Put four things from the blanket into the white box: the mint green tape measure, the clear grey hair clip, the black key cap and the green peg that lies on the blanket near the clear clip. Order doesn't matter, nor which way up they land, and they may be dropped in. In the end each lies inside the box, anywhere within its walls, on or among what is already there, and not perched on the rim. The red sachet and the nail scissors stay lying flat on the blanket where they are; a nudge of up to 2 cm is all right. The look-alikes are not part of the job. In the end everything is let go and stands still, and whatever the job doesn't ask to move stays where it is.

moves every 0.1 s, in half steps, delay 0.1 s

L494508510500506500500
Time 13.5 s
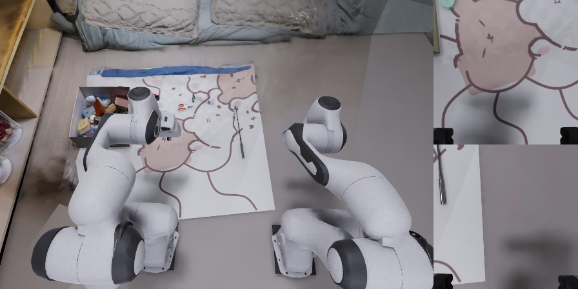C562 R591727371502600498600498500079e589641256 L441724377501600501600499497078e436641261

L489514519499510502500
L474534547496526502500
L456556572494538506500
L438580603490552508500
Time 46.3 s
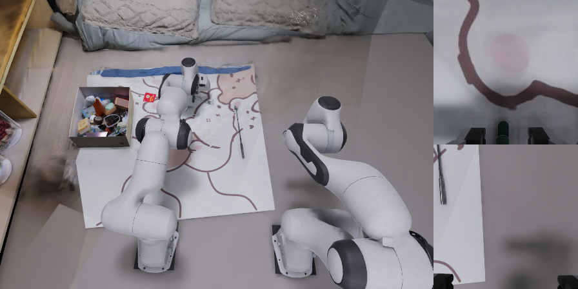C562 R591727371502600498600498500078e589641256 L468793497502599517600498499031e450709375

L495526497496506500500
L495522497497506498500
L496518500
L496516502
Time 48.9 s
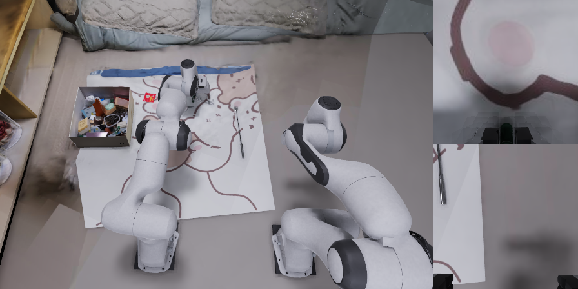C562 R591727371502600498600498500078e589641256 L468797496503599515600497497010e450712375

L500498500502500501495
L500498500502500501495
L500498500502500501495
L498492499502500501506
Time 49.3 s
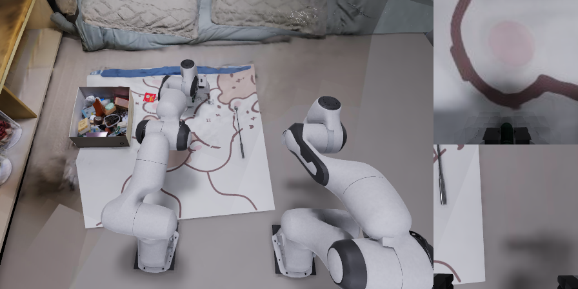C562 R591727371502600498600498500078e589641256 L468797496503599515600498497009e450712375

L501486498
L496462491
L492440486
L468408476497504501500
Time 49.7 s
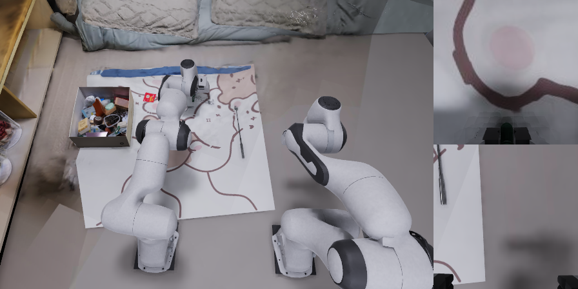C562 R591727371502600498600498500078e589641256 L467796497503599517600498497009e450710375

L445386464495508501500
L407376453492516502500
L379376441490520501500
L358382433488524500500
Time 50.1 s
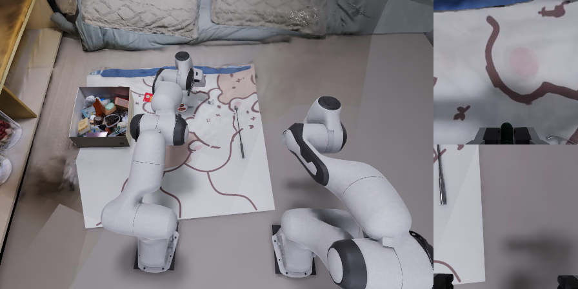C562 R591727371502600498600498500078e589641256 L459781497502598517600500493009e447698373

L355390426488526500500
L361398425488528500500
L367404426489528498500
L367424426489530498500
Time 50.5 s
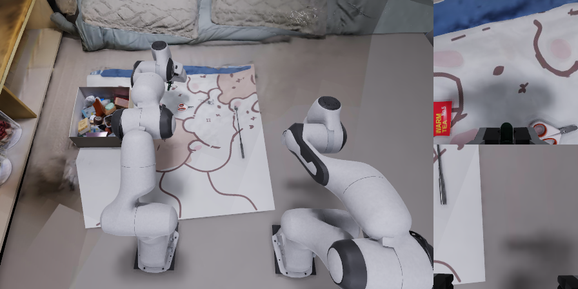C562 R591727371502600498600498500078e589641256 L434764491501599514598502481009e437682369

L361440428489532498500
L355464426489534498500
L348482427491536499500
L344492429491536499500
